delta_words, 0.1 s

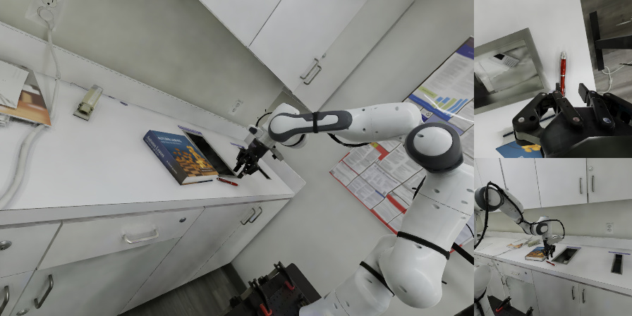R 253 331 889, 1 100 -1, 47 -1 -88, 41. Camera 401, 22 29 93, 80 -60 0

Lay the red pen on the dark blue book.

R left 4 down 30 away 2 tipaway 0 close 1
